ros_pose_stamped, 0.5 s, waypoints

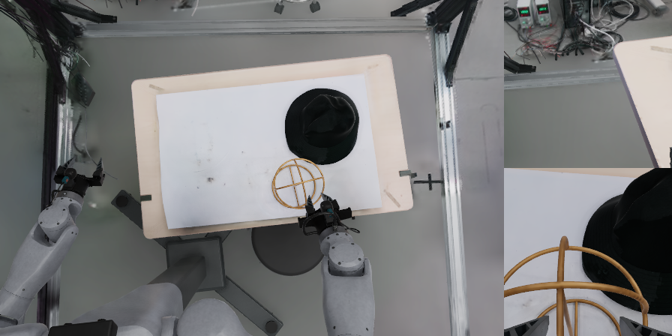R 258 -492 324, 67 5 -74, 8 -100 0, 32. L 454 205 175, 80 -11 -59, -15 -99 -3, 83. Camera 257 -310 1391, 9 -1 -100, -11 -99 0
right_pose: {position: {x: 0.2575, y: -0.4922, z: 0.3241}, orientation: {x: -0.932, y: -0.040, z: -0.360, w: 0.013}}
right_gripper: {position: 0.0321}
left_pose: {position: {x: 0.4540, y: 0.2050, z: 0.1751}, orientation: {x: 0.888, y: -0.075, z: 0.453, w: 0.023}}
left_gripper: {position: 0.0826}

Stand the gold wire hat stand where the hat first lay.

right_pose: {position: {x: 0.2174, y: -0.4779, z: 0.3222}, orientation: {x: -0.937, y: -0.065, z: -0.343, w: 0.020}}
right_gripper: {position: 0.0326}
